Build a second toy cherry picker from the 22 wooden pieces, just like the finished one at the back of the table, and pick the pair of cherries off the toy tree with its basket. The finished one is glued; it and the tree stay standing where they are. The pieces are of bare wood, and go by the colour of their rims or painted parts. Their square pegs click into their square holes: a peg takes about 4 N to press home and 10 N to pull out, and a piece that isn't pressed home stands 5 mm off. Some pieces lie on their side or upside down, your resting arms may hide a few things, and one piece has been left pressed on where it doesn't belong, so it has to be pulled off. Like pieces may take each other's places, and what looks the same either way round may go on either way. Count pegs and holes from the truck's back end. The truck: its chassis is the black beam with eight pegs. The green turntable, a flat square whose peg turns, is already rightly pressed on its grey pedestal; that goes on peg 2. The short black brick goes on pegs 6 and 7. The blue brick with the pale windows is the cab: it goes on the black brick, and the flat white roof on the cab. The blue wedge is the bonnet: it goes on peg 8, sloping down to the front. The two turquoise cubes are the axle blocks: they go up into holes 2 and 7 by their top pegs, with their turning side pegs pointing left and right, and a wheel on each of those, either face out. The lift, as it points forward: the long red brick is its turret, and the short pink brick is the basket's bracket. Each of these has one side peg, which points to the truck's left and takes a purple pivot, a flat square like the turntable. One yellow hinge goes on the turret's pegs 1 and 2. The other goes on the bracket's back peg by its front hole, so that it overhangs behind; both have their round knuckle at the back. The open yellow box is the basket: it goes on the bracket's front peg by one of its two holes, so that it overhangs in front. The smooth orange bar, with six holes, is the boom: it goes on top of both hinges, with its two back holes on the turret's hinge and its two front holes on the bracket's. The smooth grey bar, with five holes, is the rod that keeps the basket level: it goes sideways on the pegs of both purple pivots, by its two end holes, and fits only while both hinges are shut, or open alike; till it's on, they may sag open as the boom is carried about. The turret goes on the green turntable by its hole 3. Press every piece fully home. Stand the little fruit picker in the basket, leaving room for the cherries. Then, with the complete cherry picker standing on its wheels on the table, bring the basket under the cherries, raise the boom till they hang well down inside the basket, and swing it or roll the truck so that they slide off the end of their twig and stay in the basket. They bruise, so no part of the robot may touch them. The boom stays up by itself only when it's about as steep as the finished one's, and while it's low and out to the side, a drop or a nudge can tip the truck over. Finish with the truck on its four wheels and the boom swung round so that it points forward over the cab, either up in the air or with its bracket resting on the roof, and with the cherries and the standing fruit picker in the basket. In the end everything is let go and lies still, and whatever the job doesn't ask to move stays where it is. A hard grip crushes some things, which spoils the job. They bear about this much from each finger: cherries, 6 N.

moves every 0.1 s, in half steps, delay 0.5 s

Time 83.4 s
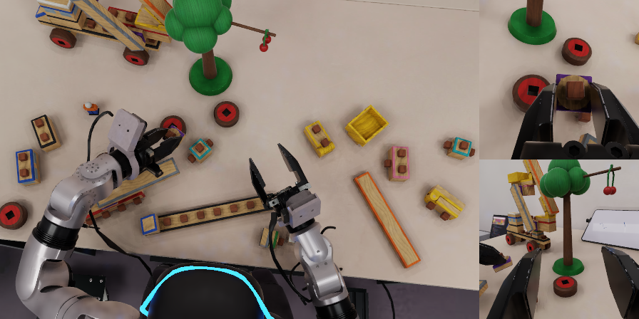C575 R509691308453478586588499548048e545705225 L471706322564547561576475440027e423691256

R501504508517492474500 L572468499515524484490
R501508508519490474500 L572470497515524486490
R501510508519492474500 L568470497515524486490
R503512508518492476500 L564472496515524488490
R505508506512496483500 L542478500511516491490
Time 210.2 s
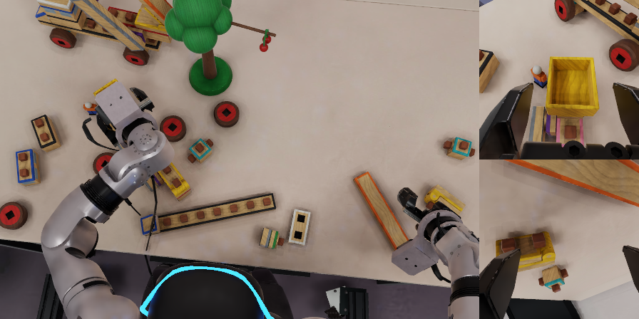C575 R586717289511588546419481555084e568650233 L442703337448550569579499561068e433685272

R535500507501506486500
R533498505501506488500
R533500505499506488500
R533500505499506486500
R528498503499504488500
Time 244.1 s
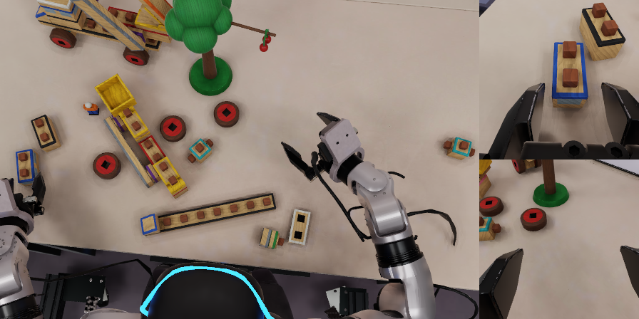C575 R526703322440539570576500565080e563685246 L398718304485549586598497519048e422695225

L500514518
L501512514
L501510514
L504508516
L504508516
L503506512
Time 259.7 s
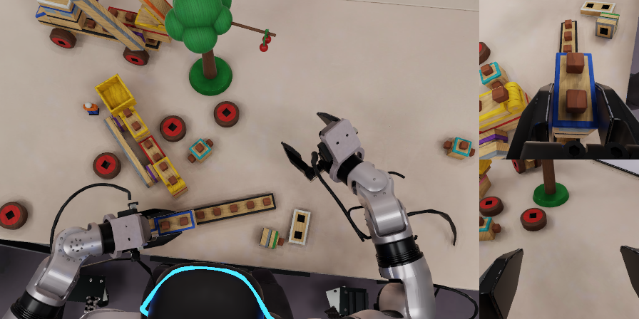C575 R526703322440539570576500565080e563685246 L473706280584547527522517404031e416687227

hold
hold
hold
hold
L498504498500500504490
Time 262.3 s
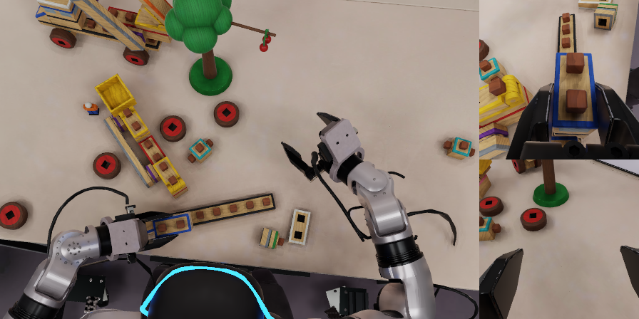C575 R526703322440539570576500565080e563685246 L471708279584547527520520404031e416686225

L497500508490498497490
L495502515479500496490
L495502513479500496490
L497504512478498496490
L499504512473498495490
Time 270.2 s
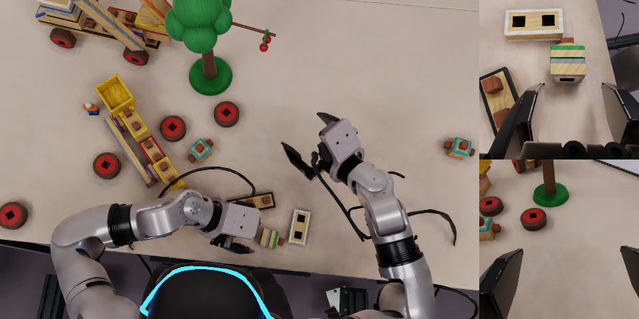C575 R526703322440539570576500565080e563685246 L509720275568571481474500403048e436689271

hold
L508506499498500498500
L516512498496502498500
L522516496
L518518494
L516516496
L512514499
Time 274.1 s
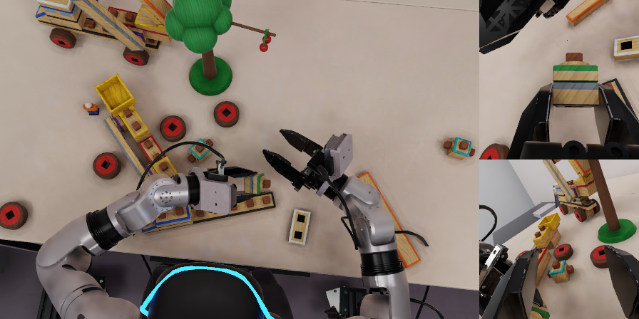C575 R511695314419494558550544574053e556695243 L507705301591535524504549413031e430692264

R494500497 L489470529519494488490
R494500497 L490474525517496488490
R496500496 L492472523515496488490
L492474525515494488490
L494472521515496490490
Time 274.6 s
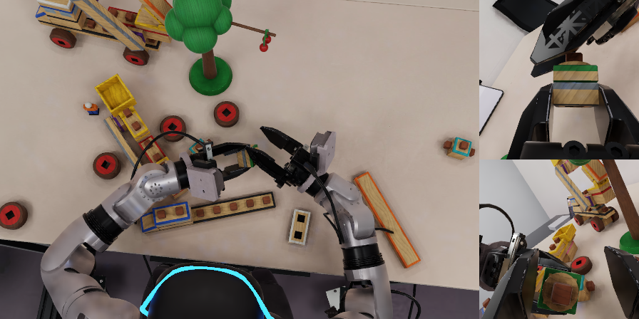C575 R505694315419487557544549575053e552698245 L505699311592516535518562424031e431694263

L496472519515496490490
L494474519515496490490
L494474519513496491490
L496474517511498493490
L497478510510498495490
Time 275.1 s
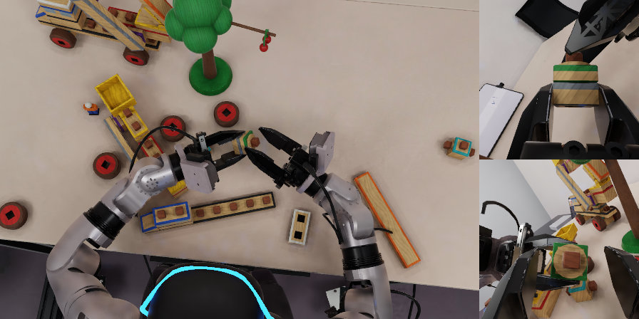C575 R504694315418486556543550575053e552698245 L503697315591508540525566429031e432695263

L499482506508500495490
L500482504506500497490
L500484502
L500484502
L498486502
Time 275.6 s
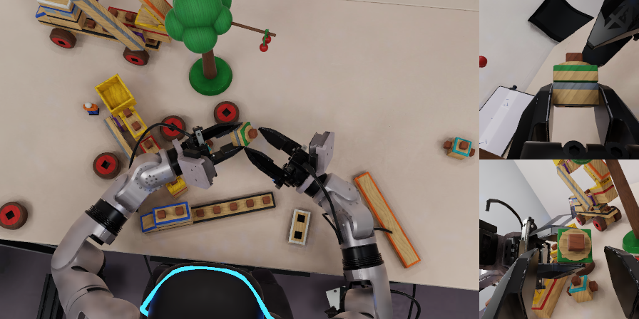C575 R504694315418486556543550575053e552698245 L502696318591502542529569434031e434696264

L498490502
L500494500
hold
hold
hold
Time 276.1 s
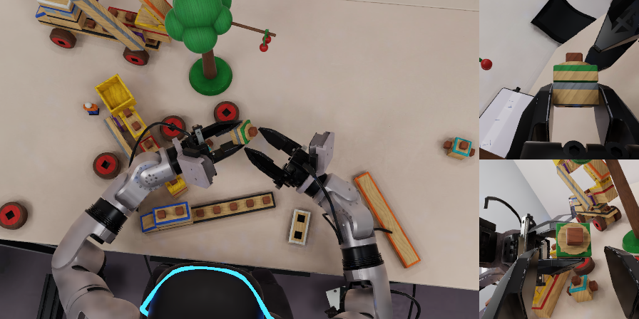C575 R504694315418486556543550575053e552698245 L502694318591501542530570435031e434696264

hold
R491502507
R483504512500502504500
R480504516
R483504516
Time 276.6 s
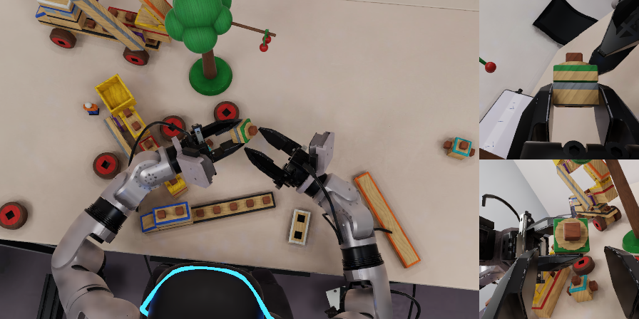C575 R504694315418486556543550575053e551699245 L502693318591500542530570436031e434695264

R485502516
R489504511
R489502511
R489502511
R489500511
R493502509
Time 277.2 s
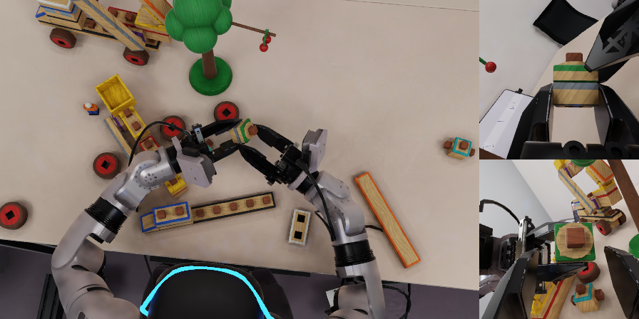C575 R501694317419483556541552575053e549700247 L502693318591500542530570436031e434695264

R495502507
R494502505502500496460
R496502504502500496460
R498502504502500496460
R498500502502500498469
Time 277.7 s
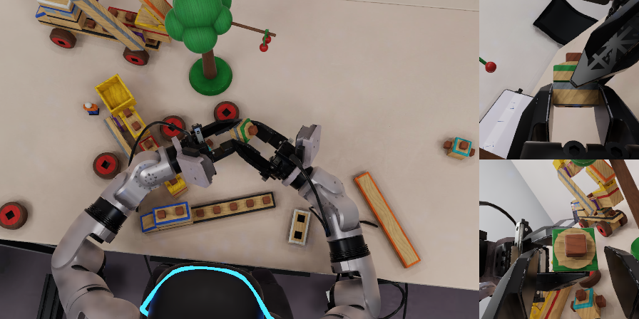C575 R499693318419483557542552575053e548700248 L502693318591500542530570436031e434695264

R498500502502500498469
R498500502502500498469
hold
hold
hold
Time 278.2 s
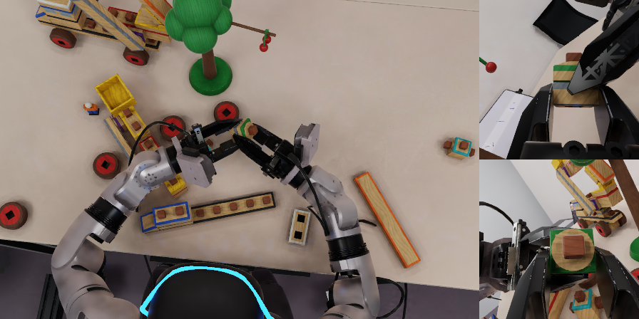C575 R498694319419484557542552575031e548700249 L502693318591500542530570436031e434695264

hold
L500502500500502500518
L500502498500502500518
L500500500500500500516
hold
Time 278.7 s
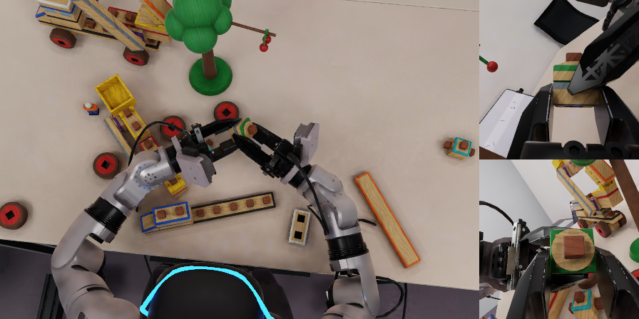C575 R498694319419484557542551575031e547700249 L502693318591500543530571436031e434695264

hold
hold
hold
L489502495
L479500490
L460498480
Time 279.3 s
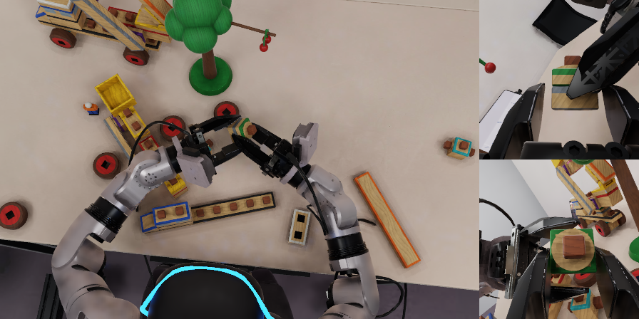C575 R498694319419484557543550575031e547700249 L502693318591500542530571436048e434695264

L449494473
L453494477
L468492481
R495474490509492489490 L485494489
R492446479518484478490 L493496495
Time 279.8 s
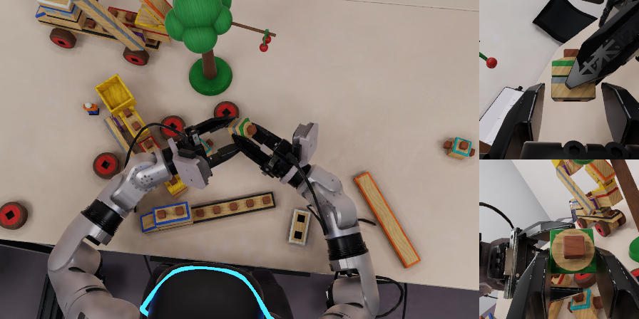C575 R498694319419484557543550575031e547700249 L498694317590501543530570436048e431695262

R487432469525478469490
R484434465525476469490
R486454465523476470490
R490468463523474472490
R492488463521474470490
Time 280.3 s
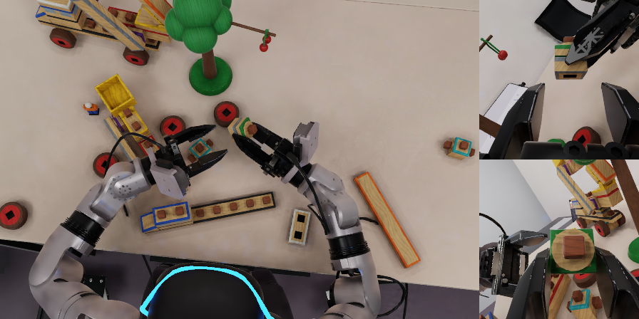C575 R498691318416487553543544579031e549697250 L492693313591500542530571436048e426694258

R494498462521474468490
R498504462519474466490
R502504462519472466490
R506504463517472466490
R510504463517472466490
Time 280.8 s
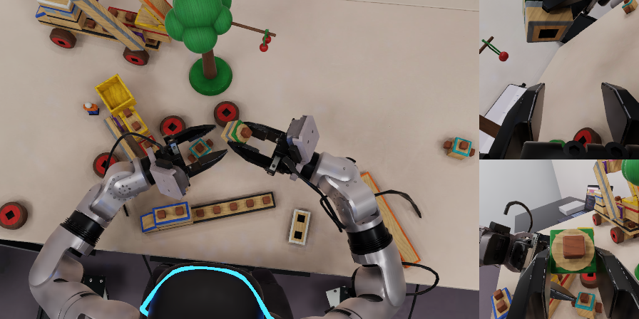C575 R496681311407499536535519592031e556689254 L492693313591500542530571436048e426694258

R514512462515472464490
R516520462515472464490
R519546468511476469490
R519566472510480475490
R520576478508482477490
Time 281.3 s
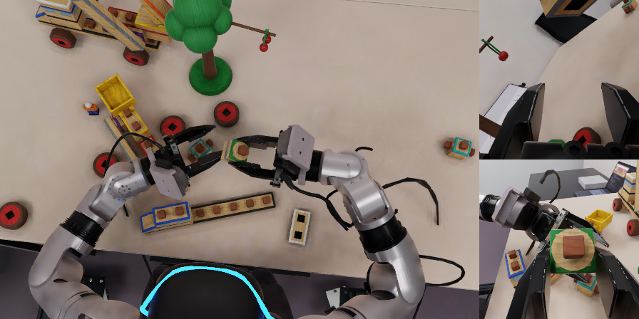C575 R496681302404520517517499599031e560682255 L492693313591500542530571436048e426694258

R522580482506484479490
R523582486506486479490
R521582486504488481490
R515560490505492485490
R513552493503494490490
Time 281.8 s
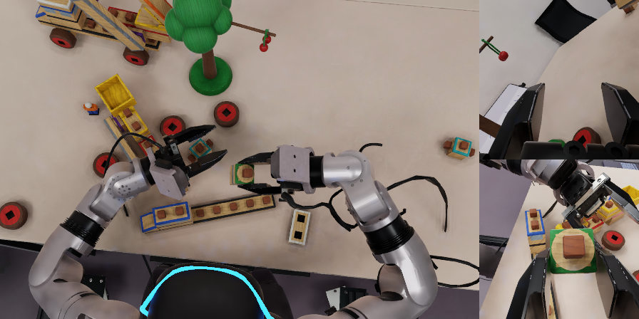C575 R499691295408540502497489599031e562679254 L492693313591500542530571436048e426694258

R509546493501496494490
R510546495499496494490
R510538495
R510532497500498496490
R508528497
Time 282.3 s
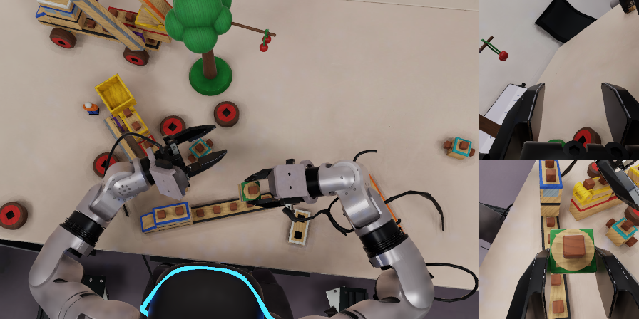C575 R502706292414550496487486598031e561682252 L492693313591500542530571436048e426694258

R506524497500498496490
R506522497
R506520495
R506520497500500496490
R506516497
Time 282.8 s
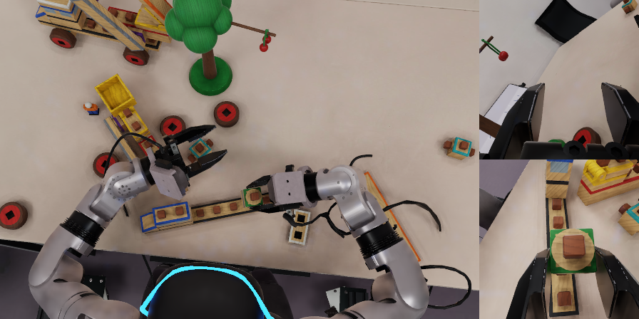C575 R503713291415552494485486598031e560685251 L492693313591500542530571436048e426694258

R504510498
R504506500
R504504500
R504504500
R504504500
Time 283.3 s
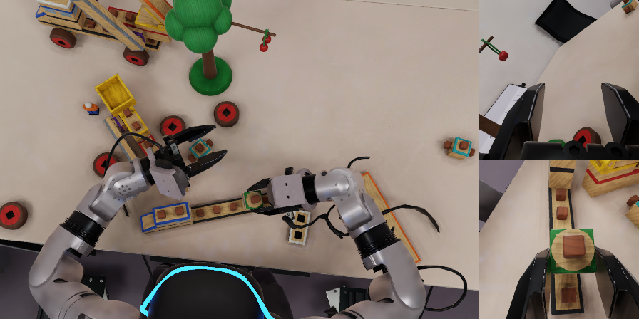C575 R504717290416554493483486598031e560686251 L492693313591500542530571436048e426694258

hold
hold
hold
hold
R502504498500500504490
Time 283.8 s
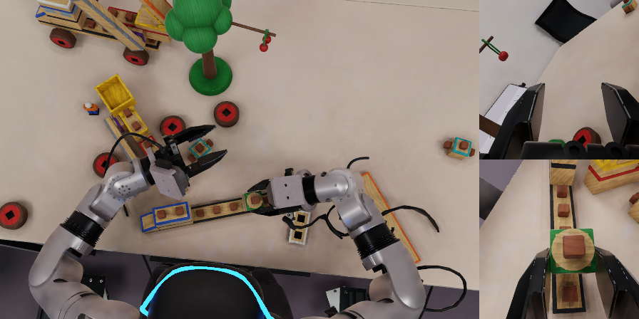C575 R504717290416555493483486598031e560686251 L492693313591500542530571436048e426694258

R504510498499498506490
R506512497499498508490
R502508500501498506490
R502510498
R502510498
R502510498
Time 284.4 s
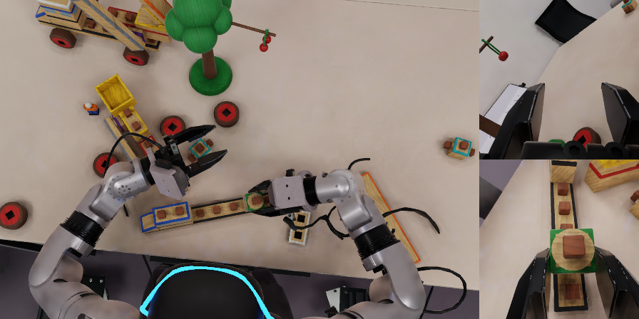C575 R505718290416553493484487598031e560687251 L492693313591500542530571436048e426694258

R500506500
R500506498
R500506498
R500504498
R500504500
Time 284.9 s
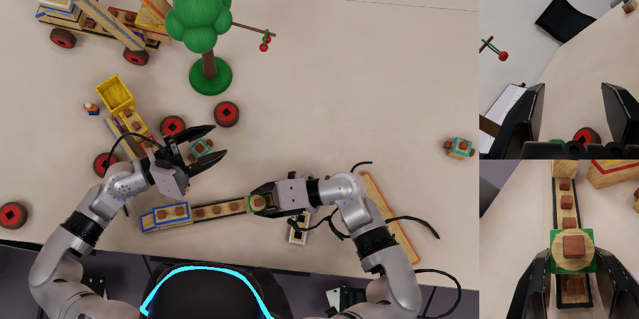C575 R505720290414551493483485597031e559688250 L492693313591500542530571436048e426694258

R500504500
R498506504
R499506506
R497506508496500498490
R497506508492500497490
R495506507481498494490
R494508503471498493490
R492508499475500494490
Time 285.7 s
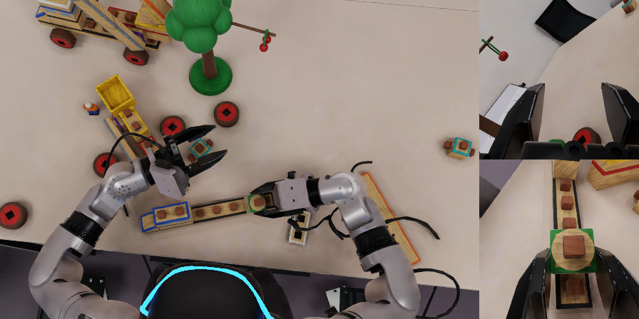C575 R505720290414550492482485597031e558688251 L492693313591500542530571436048e426694258

R489510495481502496490e498488516
R491508495490502497490e501488508
R491510493492500499490
R491512493497500488490
R493512493502500478490
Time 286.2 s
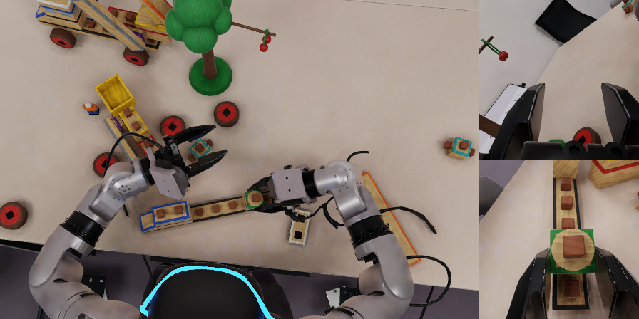C575 R504720292416552484479496598031e556687255 L492693313591500542530571436048e426694258

R491514493503500468490
R494514497505500465490
R498514496502500476490
R502510496501500488490
R502506498
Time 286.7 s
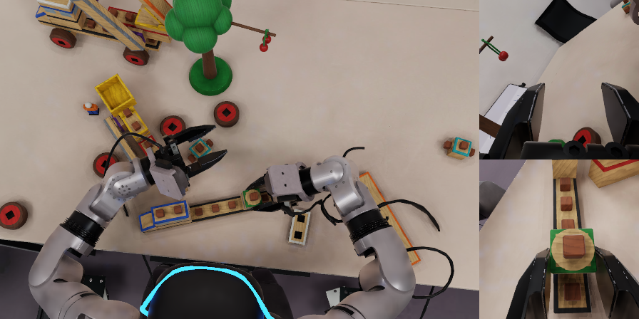C575 R503721291419556484480499598031e556685257 L492693313591500542530571436048e426694258

R502504498
R502504498
hold
hold
hold
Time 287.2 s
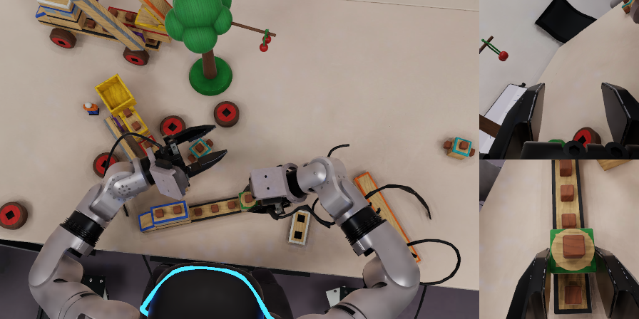C575 R502722291428568486480500598031e557683258 L492693313591500542530571436048e426694258

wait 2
R502504498498500500490
R502506498496500500490
R504510498
R506512495492500499490
R506514495492502499490
R505518493492502499490
R506516495492502499490
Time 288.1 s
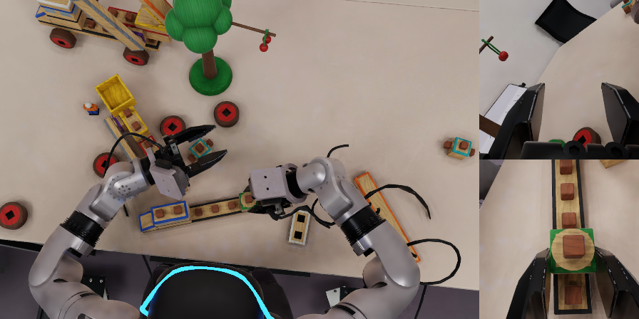C575 R503723291429568485480500598031e557683258 L492693313591500542530571436048e426694258

R506516495494504499490
R506516495494504497490
R505516493494504497490
R505516493494504497490
R505516493494504497490
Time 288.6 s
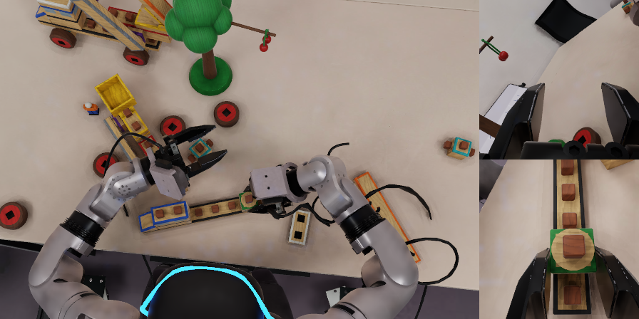C575 R503723291428567483477501597031e557683259 L492693313591500542530571436048e426694258

R505516493494504497490
R505516493494504497490
R507520493492506497490
R507522493490506497490
R507526491488508497490
R509530491487508495490
R500500500500500500490
hold
R500500498
R502500500
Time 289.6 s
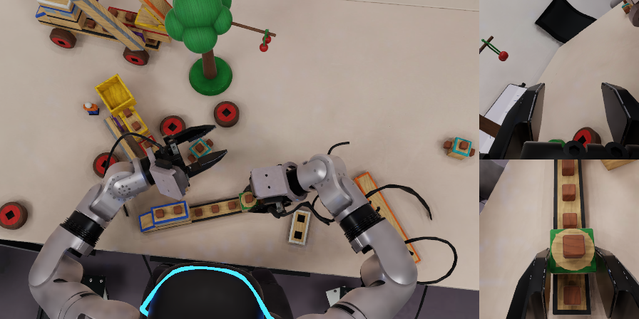C575 R503723291428567482477502597031e556683259 L492693313591500542530571436048e426694258

hold
R504504500498502500490
R506508497496504498490
R506510497494504499490
R508514497492504499490
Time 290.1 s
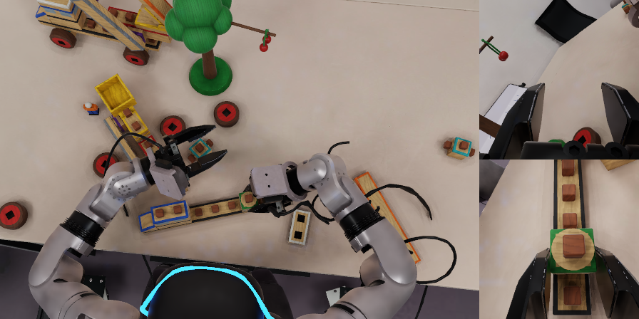C575 R502723291428567482477502597031e556683259 L492693313591500542530571436048e426694258

R508516495492504499490
R508518495492506497490
R509522493490506497490
R511524493489508495490
R511524493489508495490
R500500500500500500490
hold
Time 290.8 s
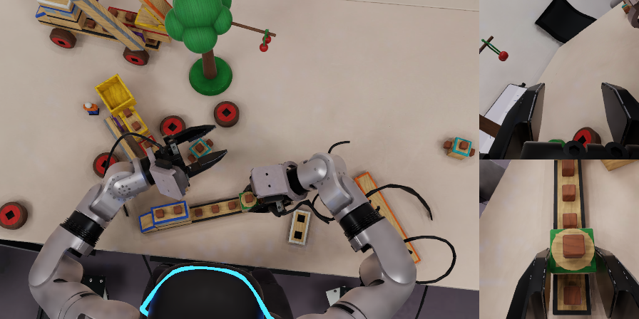C575 R503723291428567481477502597031e556683259 L492693313591500542530571436048e426694258

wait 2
R504508500498502498490
R504510500496504498490
R506514499494504499490
R506516497492506497490
R506520497492506497490
R508522495489508495490
R508522495492508497490
R500500500500500500490
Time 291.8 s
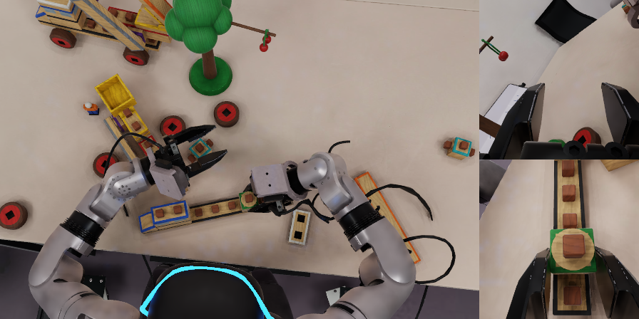C575 R503723291428566480476503597031e556683260 L492693313591500542530571436048e426694258

hold
R500500498
hold
R502500500
R504498500
